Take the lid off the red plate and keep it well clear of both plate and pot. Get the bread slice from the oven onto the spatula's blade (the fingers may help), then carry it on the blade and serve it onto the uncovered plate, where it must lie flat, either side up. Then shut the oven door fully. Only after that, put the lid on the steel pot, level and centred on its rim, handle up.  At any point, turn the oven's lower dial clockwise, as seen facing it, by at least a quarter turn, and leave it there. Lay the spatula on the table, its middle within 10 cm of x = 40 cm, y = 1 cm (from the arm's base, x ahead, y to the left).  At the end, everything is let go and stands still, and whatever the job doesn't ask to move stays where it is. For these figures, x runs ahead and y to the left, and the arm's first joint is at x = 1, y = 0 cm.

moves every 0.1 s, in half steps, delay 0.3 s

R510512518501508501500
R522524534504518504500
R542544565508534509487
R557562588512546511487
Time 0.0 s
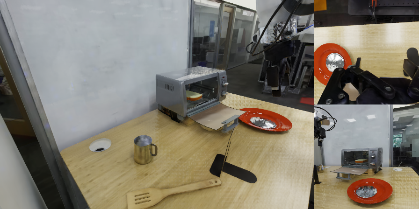C524 R604549370532594491427518434088e653447287

R568576606512556513482
R571586613513562515491
R570588617513566515483
R568588621513566515491
R565586624515566514483
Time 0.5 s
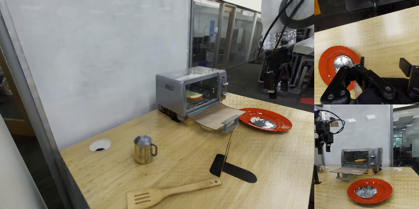C524 R612556381526596491416518449075e652447291

R565584630515566514491
R565582633515568514484
R566584634515568514491
R562578627513562512487
R558572620512558511494
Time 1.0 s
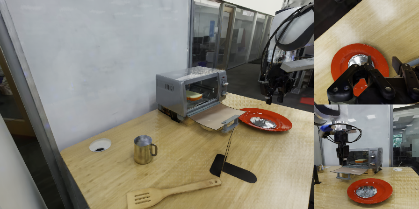C524 R628574404511599492401510491047e648451307

R542556599511546509493
R531542580508536506500
R514524555504522504500
R502510536503514503500
R497500524503508503500
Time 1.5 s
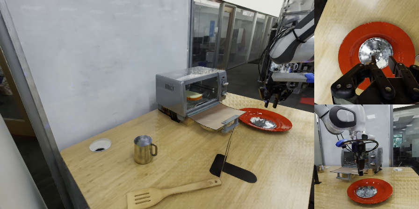C524 R640587423502600498404502526032e645458323

R496496517501506501500
R498496513
R498496510
R500498508
R500500506
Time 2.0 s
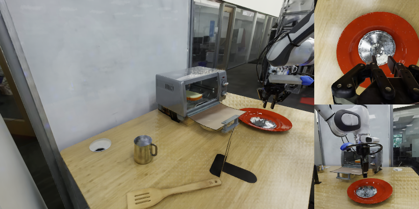C524 R641590427500600499405501532030e645461327

hold
hold
hold
hold
hold
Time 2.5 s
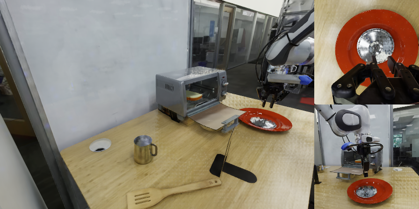C524 R641589429500600500406500534030e644461328

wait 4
R502524496500498500500
R503548495500494500500
R504576496500492500494
R504596499503490500494
R503592503504492502500
R503580503506492500500
R501560504506494500500
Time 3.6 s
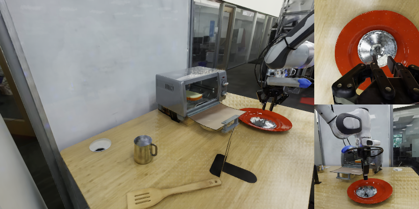C524 R641595427500600498406501533027e644463330

R498546507507494502500
R497526508505494503500
R497514508505494503500
R500506508507494502500
R498502510507494502500
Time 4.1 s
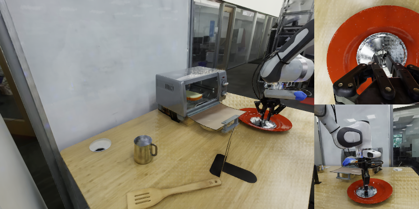C524 R642608427501600497406502533024e642468336

R498502510507494502500
R498502507506494500500
R498504504504494502500
R500504500
R500504497
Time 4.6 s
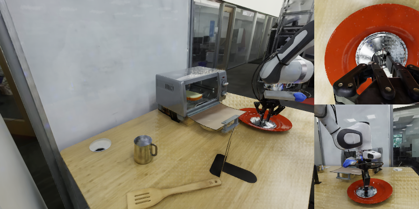C524 R642608427500600498405501532024e642469337

R502502496
R502500496
R500500497
hold
hold
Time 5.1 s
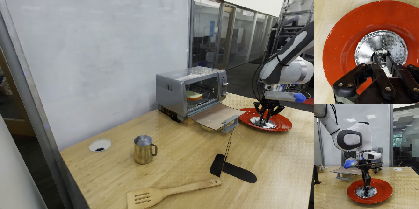C524 R642609428500600500405500530024e642469337

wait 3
R499498499500500500476
R499498499500500500476
R499498499500500500479
R499498499500500500489
hold
hold
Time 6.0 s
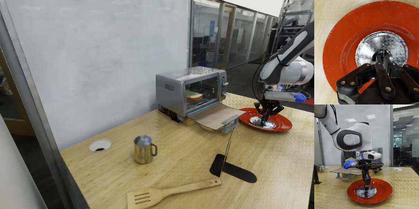C524 R642609428500600500405500530007e642469337

R501470499
R503444500
R531420510500506500498
R561404518499510499498
R605420530496516498498
R635444543495522497498
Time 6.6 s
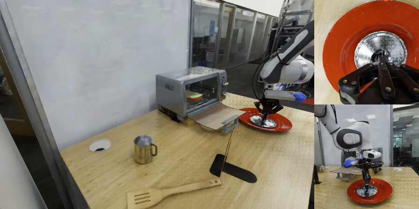C524 R642607429499600501405499530003e643468337

R651470553495522497498
R655488560495522497498
R652500568493522498498
R646506574493524498498
R646508579493524498498
